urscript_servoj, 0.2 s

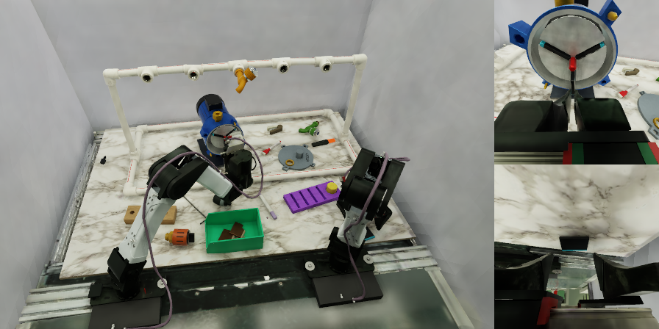R joints -40 75 36 -50 1 -53, 102 -427 39, 0 -1 -100, 22 -97 1, 84. L joints -53 132 73 58 -65 -4, 441 -16 107, 98 21 0, 21 -98 5, 6. Camera -425 22 886, 71 -9 -70, -12 -99 0
servoj([-0.7050, 1.3112, 0.6224, -0.8740, 0.0122, -0.9170]) # right
rq_move(7) # right
servoj([-0.9242, 2.3121, 1.2708, 1.0135, -1.1378, -0.0751]) # left
rq_move(238) # left

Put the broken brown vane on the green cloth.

rq_move(6) # right
servoj([-0.9068, 2.3466, 1.2941, 1.0138, -1.1196, -0.0624]) # left
rq_move(255) # left
